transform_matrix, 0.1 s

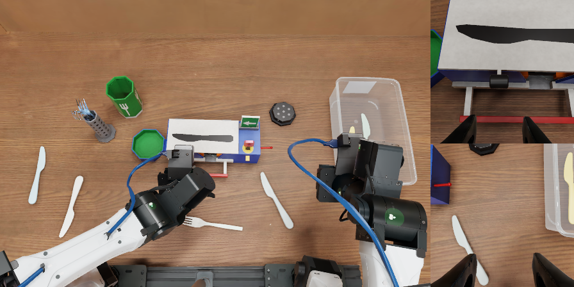R 220 -275 220, 47 -1 -88, -3 -100 0, 43. L 261 46 115, 68 -7 -73, -5 -100 4, 35. Camera 53 -32 861, 35 1 -94, -1 -100 -1
right matrix: 0.881 -0.029 0.473 0.220 -0.027 -1.000 -0.010 -0.275 0.473 -0.004 -0.881 0.220; gripper: 0.043
left matrix: 0.728 -0.053 0.683 0.261 -0.011 -0.998 -0.066 0.046 0.685 0.040 -0.727 0.115; gripper: 0.035

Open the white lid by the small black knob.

right matrix: 0.848 0.080 0.525 0.216 0.066 -0.997 0.045 -0.283 0.527 -0.004 -0.850 0.222; gripper: 0.044
left matrix: 0.709 -0.046 0.704 0.272 -0.030 -0.999 -0.036 0.046 0.704 0.004 -0.710 0.116; gripper: 0.036
